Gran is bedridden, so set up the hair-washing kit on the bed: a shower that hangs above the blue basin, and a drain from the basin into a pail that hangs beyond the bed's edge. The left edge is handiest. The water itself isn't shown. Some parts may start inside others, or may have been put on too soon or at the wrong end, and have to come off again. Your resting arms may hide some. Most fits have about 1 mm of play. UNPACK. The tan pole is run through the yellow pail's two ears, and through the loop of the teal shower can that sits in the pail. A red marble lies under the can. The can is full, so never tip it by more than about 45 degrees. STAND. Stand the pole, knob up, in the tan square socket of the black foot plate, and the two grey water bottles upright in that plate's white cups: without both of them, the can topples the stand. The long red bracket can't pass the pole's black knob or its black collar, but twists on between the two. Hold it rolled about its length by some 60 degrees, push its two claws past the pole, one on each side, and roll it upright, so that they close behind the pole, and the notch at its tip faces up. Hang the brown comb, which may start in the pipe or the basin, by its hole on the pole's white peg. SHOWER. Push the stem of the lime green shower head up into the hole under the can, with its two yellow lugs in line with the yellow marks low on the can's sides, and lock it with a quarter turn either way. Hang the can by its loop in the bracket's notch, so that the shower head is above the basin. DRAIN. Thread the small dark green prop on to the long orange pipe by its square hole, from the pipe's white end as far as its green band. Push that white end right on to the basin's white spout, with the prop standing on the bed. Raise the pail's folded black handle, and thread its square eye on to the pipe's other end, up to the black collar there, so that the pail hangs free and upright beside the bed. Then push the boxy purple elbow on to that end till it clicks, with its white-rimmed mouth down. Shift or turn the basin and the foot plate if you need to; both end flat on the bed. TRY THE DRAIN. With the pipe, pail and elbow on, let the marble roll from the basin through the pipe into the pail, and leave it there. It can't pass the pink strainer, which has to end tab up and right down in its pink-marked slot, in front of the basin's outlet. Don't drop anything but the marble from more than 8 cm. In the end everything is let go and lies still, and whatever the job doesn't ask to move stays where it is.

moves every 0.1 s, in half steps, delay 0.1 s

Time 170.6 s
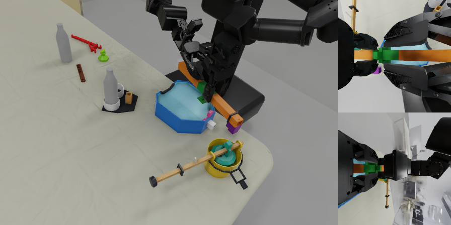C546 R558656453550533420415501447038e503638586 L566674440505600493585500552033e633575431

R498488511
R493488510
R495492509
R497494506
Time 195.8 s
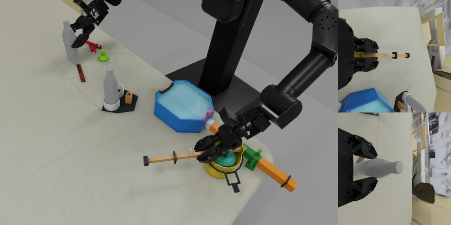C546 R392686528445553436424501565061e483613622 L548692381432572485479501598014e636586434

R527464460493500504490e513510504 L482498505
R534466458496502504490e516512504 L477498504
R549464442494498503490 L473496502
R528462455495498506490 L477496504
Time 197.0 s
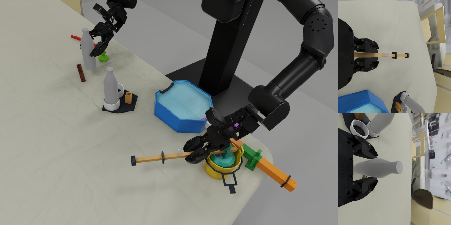C546 R419681506445553436424500565061e488619621 L537693380433573487482501598014e628589432

R528462455493500504490e515522484 L470492497
R534464455494502503490 L466492495
R548460443494500503490 L459492494
R531464455493500504490 L469492495
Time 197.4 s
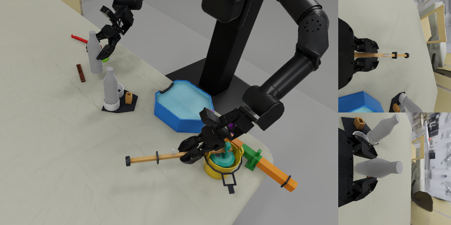C546 R429679499445553436424500565061e491623618 L532693379433573487482501598014e624590431

R531462455493500504490 L470492494
R535464454496500504490 L466492493
R550462440494498503490 L459490494
R530464457493500504490e515522475 L467490497e487512502
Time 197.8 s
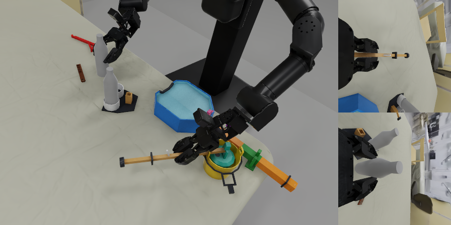C546 R438677492445553436424500565061e493627614 L527693378433573487482501598014e620592431

R530464457493500504490e519522474 L472492495e487512502
R537466455494502503490 L466494495
R549464445493500502490 L460494496
R531466458494500503490 L470492497
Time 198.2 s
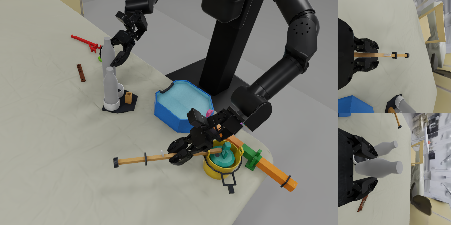C546 R448676484445553435424500565061e497632608 L522693377433573487482501598014e616594431

R526474461494500503490 L463490493
R526480461493502504490 L456492492
R523484467494500503490 L457490496
R505500483 L462490494
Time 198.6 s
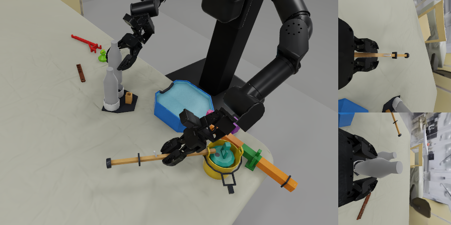C546 R456675478445552435423500564061e500634603 L516694376433573487482501598014e610595431

R487506491496502504490 L463492493
R491510492 L459490494
R494500492 L473490497
R493488493 L479490496
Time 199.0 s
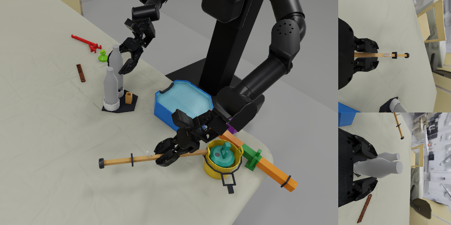C546 R456680477445552435423499564061e501635602 L510694375433573487482501598014e604597432

R490478490493502502490 L477490495
R490478490493502502490 L473490497
R488480492 L476490497
R487480493 L479492496
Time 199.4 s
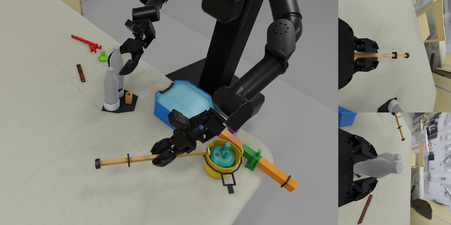C546 R457680477445552434423500564061e501635602 L508694374433573487482501598014e601597432

R491484495 L477492498
R494488495 L480492498
R498490496 L486490498
R497492497 L490490499
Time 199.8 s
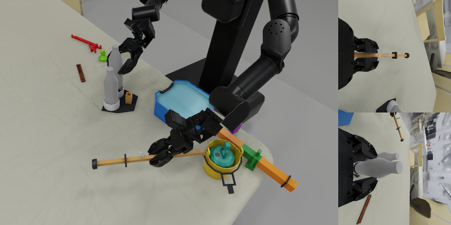C546 R456678476444550434424501565061e501635602 L505694374433573487482501598014e598598433

R499496499 L492490500
L492492500
L492492500
L493492499
L494492500
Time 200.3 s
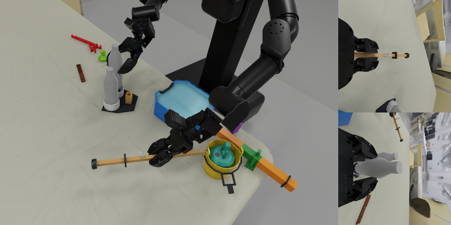C546 R455678476444550434424501565061e501635602 L505693374432573487482501598014e598598433

L496494502
hold
hold
hold
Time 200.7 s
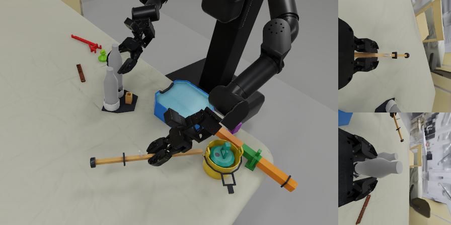C546 R455678476444550434424501565061e501635602 L504693374432572487482501598014e598598432

hold
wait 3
R500512500
R500524500
R503526503
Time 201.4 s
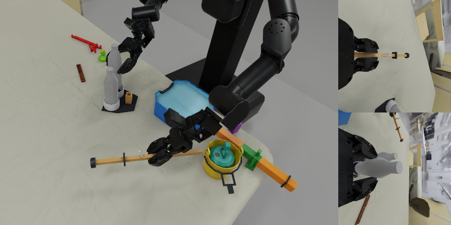C546 R455678476444549433424501565061e501635602 L504692374432572487482501598014e598598432

R506526503
R504524501
R506522503
R506522503
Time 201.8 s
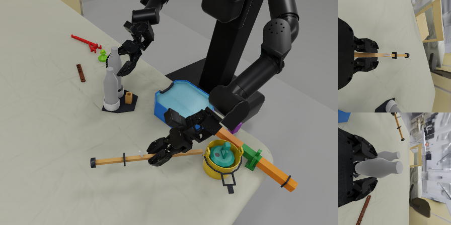C546 R455681476444549434424501565061e502636602 L504692374432572487482501598014e598598432

R504520501
R506520503
R506520503
R506524503
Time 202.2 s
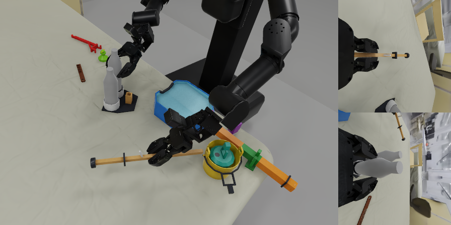C546 R454683475443549433424501565061e503636601 L504692374432572487482501598014e598598432

R507526504
R510528507506500497490
R512528508506498497490
R512528508506498497490
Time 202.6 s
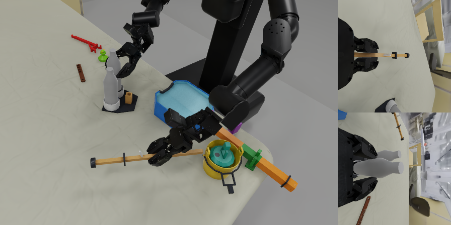C546 R454683475443547433425501566061e503636601 L504692374432572487482501598014e598598432

R513528509507498496490
R513528509507498496490
R513528509506498497490
R509524508
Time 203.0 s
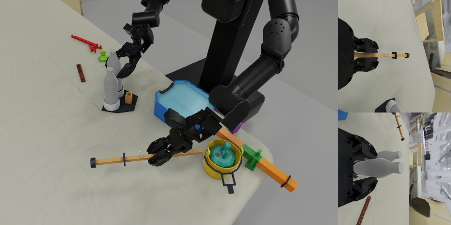C546 R454683475443548433424501565061e503636601 L504692374432572487482501598014e598598432

R509522508506500497490
R509522508506500497490
R509508508506500497490
R509492508506498497490
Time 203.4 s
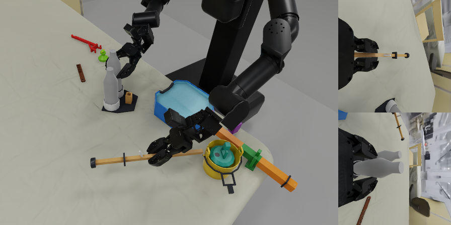C546 R454684475443548433424501565061e503636601 L504692374432572487482501598014e598598432

R503470506
R496456502
R491460497
R493472493
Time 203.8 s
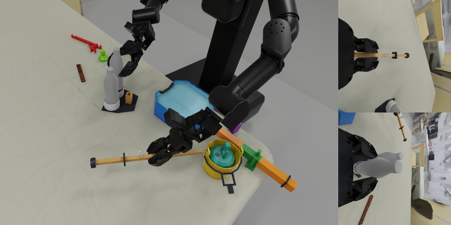C546 R456682477445552435424500564061e502636602 L504692374432572487482501598014e598598432

R494482495
R493484496
R493482493
R493482493
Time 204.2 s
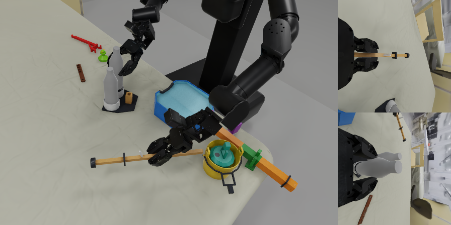C546 R456681477445551434424500564061e502636602 L504692374432572487482501598014e598598432

R493486496
R497492497
R499496499
hold
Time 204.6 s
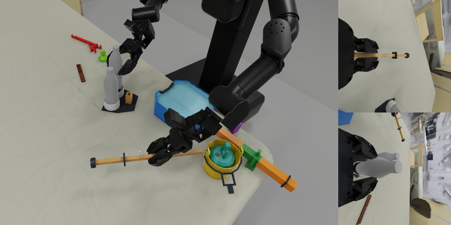C546 R455679476444550434424500565061e501636602 L504692374432572487482501598014e598598432

hold
R499504499501500496490
R498510496504500493490
R497510497504500496490
R497508500
R499508501
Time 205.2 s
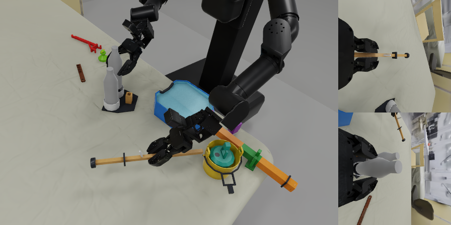C546 R455680475446553435424502565061e501636600 L504692374432572487482501598014e598598432

R501506501
R501506501
R501504501
R501504501
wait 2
R504510504
R507516507
R507520507
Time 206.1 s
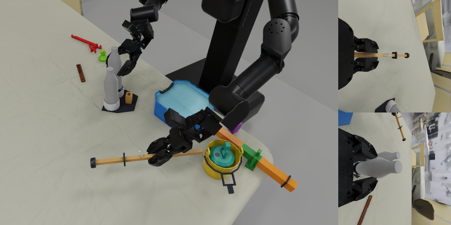C546 R455681476446553435424501565061e501636600 L504692374432572487482501598014e598598432

R506520503
R503518500
R504518501
R504512501
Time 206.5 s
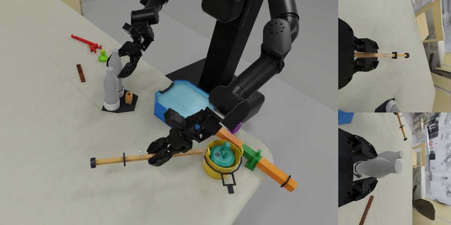C546 R455684476446553435424501565061e502636601 L504692374432572487482501598014e598598432

R504516504
R506522503
R507524504
R510524507
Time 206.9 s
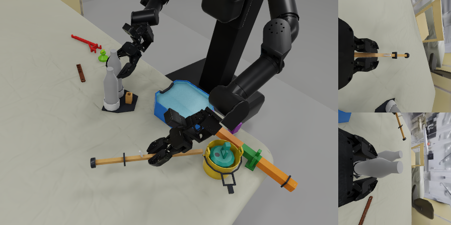C546 R454684475445551434424502565061e502636600 L504692374432572487482501598014e598598432

R512524508506498497490
R512524508506498497490
R512524508506500497490
R513524509506500497490
R513524509506498497490
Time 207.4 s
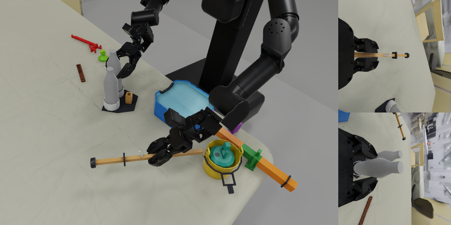C546 R454684475444551434425502566061e502636600 L504692374432572487482501598014e598598432

R510524510506498497490
R507512507
hold
hold
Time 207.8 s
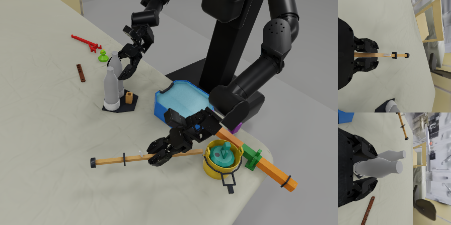C546 R456687476446553435424501565061e503636600 L504692374432572487482501598014e598598432

hold
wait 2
R499508499
R499516499
R499518499
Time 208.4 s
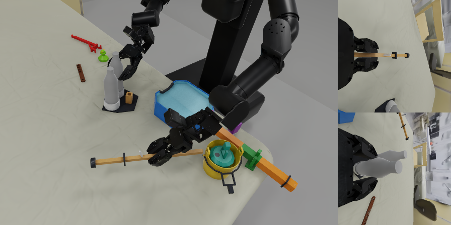C546 R456688476446554435424501565061e503636600 L504692374432572487482501598014e598598432

R499508499
R497506497
R497510497
R497512497
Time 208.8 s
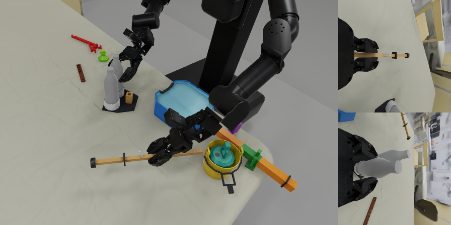C546 R456691477446554436424501565061e503637600 L504692374432572487482501598014e598598432

R497510497
R497504497
hold
hold
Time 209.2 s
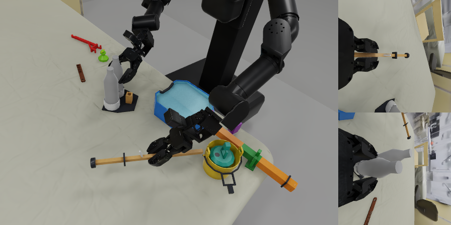C546 R456692477446554435424501565061e504637600 L504692374432572487482501598014e598598432

hold
hold
R501502499500500500520
R501502499500500500520
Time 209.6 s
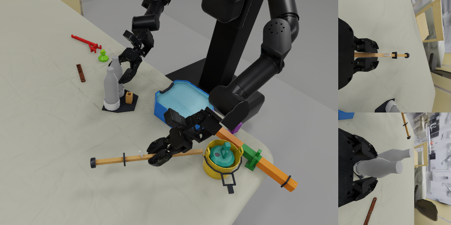C546 R456692476445553435424501565061e504637600 L504692374432572487482501598014e598598432

R500502500500500500518
R501502501500500500510
hold
hold
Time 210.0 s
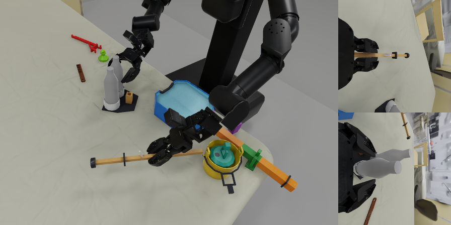C546 R456692476445553435424502565080e504637600 L504692374432572487482501598014e598598432

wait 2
R512490517
R525476532
R531470537
R532466536
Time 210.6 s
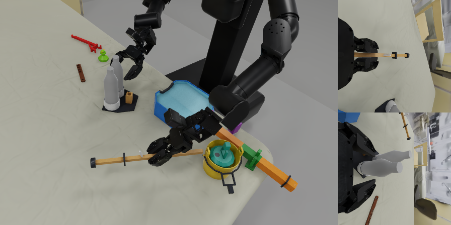C546 R459690480445553435424501565081e505636604 L504692374432572487482501598014e598598432

R532466536
R532466536
R519480521
R504492507
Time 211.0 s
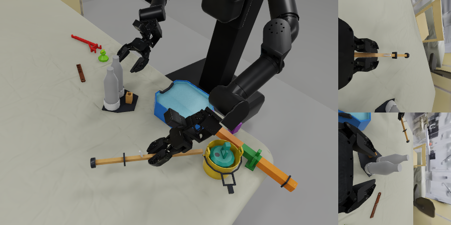C546 R465684487445553435424501565081e506634612 L504692374432572487482501598014e598598432

hold
hold
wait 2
R525492515498502493460 L499482499
R551486531494504486460 L496462499
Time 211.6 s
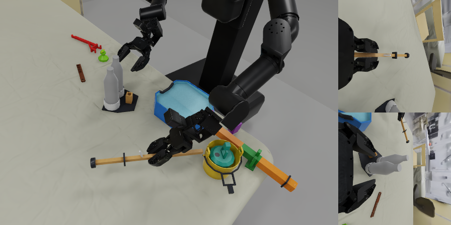C546 R466683488446553435424502565079e507634614 L504692374432572487482501598014e599597432

R559484536494506483460 L493452496
R558480535492508479472 L492444503497500503490
R559472531491508478488 L493438510
R545478525491506483495 L493448510497502503490
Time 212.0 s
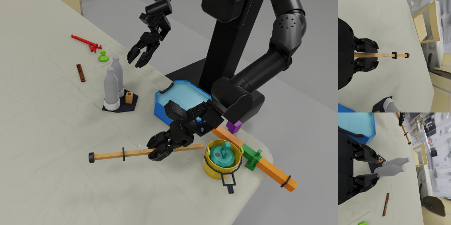C546 R478680495450557435429515568037e512632621 L504683374432572486481502598014e604592430

R542474517491506480500e535494524 L491452524490502507490
R544468514489508473500e537496521 L493454546485502510490
R530472509491506480500 L494466541490504507490
R519476504492504485500 L494474547489504509490
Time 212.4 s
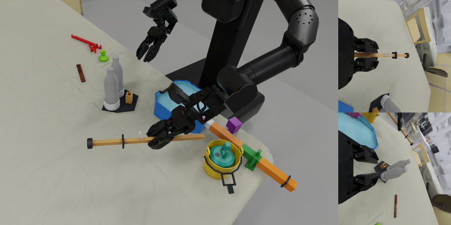C546 R487675498457561433435531570034e518631626 L502673380428567482482508598014e613588429

R518474501492504482500 L495472555483504512490
R520468499491506480500 L494474574482506513490
R510478498494504489500 L499488551488504507490e533510509
R510476495494504486500 L499492551488504507490e529514510
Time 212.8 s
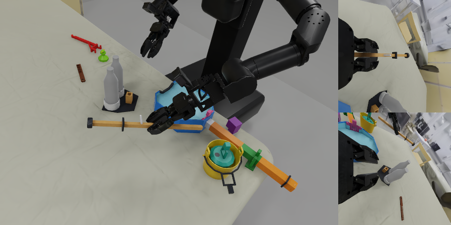C546 R491670499463562431442542570034e520630628 L501667390423559476483518597014e621587430

R514470491491504480500 L498484558482504513490
R512464490489504479500 L494484577482506513490
R507464487489502479500 L495490578481506512490
R501462482489502479500 L495490578479506513490
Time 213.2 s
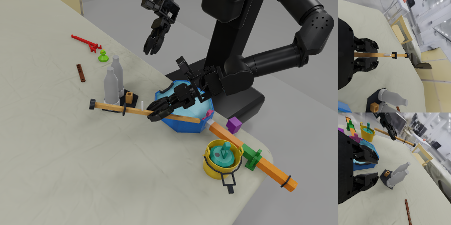C546 R495665497471563428450554568034e520630627 L499663401418548470483530594014e626589431

R498460479488502481500 L497492579481506515490
R489458471490502482500 L497496579482506513490
R482458464490500482500e486520462 L496496581481506512490
R475460460490500485500 L493496581481506512490
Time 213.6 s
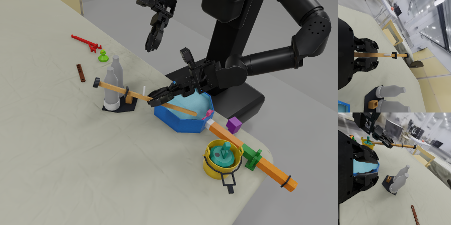C546 R496657492481562424460566563034e518632624 L499660415412534466482543589014e628592433

R463466457491502486500 L493496581481506515490
R456468450491500486500 L493498581481506515490
R453470448493500488500 L493502584481506512490
R468484470496500496500 L493502584479506513490e485546516
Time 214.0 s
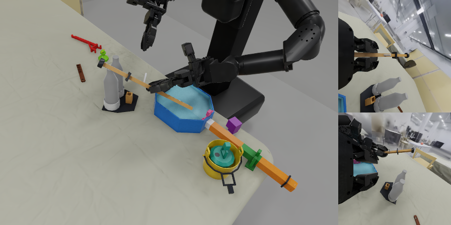C546 R490650483489558420468574559034e513635615 L497657430409519464479555581014e625597434

R487494491 L493504584479506513490e484550520
L494506577482506513490
L495506567483504512490
L496512560483504509490
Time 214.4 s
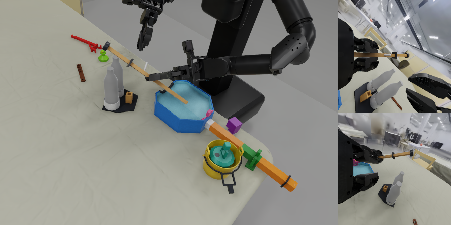C546 R487649481489557419468576557034e510636612 L495657444406504466476564573014e621606437

L496514562483504509490
L496512560485504510490
L497510541492504506490
L498512534493502504490
